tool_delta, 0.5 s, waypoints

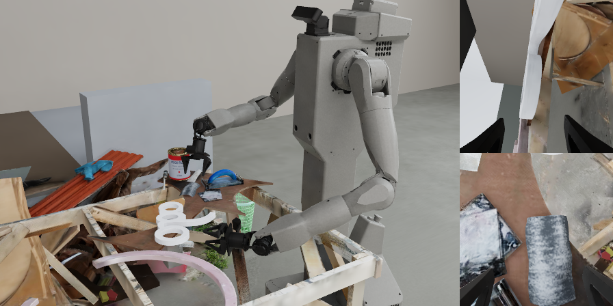R -158 805 1952, -14 86 -49, -97 -1 26, 80. L -83 880 1518, -95 5 31, 11 98 16, 54. Camera 892, 0 34 94, 100 0 0

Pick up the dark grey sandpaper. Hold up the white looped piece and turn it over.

R509517497505496494501 L495499544504511522498
